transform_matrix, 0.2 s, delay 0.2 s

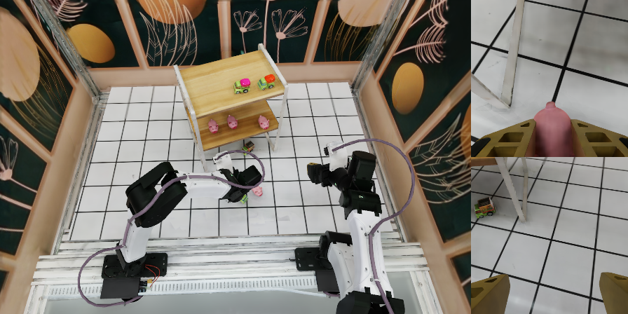R 257 -296 175, 80 21 -57, 25 -97 0, 65. L 309 27 39, 74 24 -63, 31 -95 0, 21. Camera -178 -9 967, 51 -2 -86, -3 -100 0
right matrix: 0.550 0.252 0.796 0.257 0.140 -0.968 0.210 -0.296 0.824 -0.004 -0.567 0.175; gripper: 0.065
left matrix: 0.599 0.309 0.739 0.309 0.191 -0.951 0.242 0.027 0.778 -0.003 -0.629 0.039; gripper: 0.021

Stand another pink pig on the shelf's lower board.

right matrix: 0.549 0.252 0.797 0.257 0.140 -0.968 0.210 -0.296 0.824 -0.004 -0.567 0.175
left matrix: 0.370 0.187 0.910 0.300 0.072 -0.982 0.173 0.009 0.926 0.001 -0.377 0.151; gripper: 0.014
